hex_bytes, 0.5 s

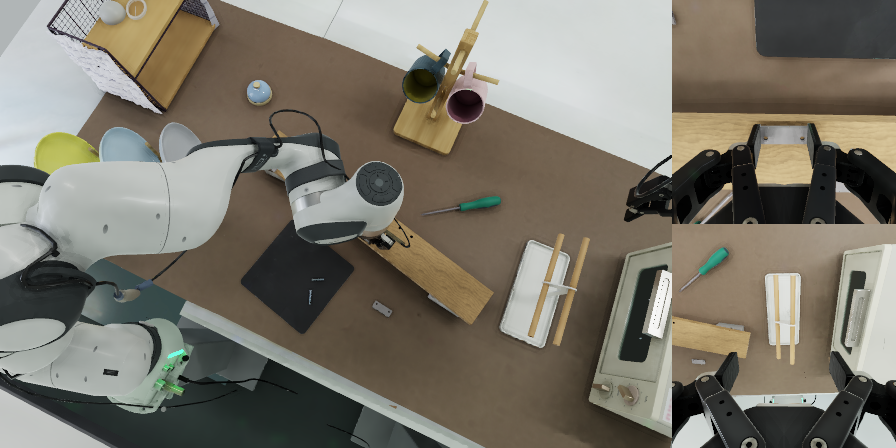R 490 598 148, 2 100 -7, 91 -5 -41, 88. L 65 900 208, 0 100 1, -79 -1 61, 45. Camera 979, 0 97 25, 100 0 0

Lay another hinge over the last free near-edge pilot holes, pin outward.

8008008008008008000008027FF7FF806802802F2A
